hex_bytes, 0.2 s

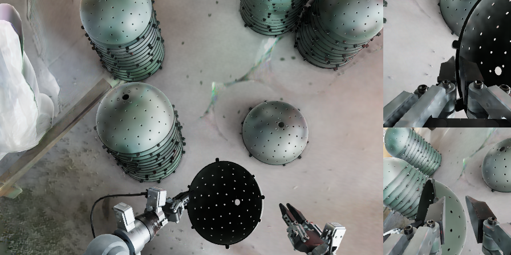R 227 1028 71, -40 47 79, 81 58 6, 25. L -2 1157 120, 64 54 54, 74 -61 -27, 5. Camera 1332, 0 97 25, 100 0 0

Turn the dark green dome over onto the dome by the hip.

8287727649177E8936C2989A92788A69C8A0750FF7
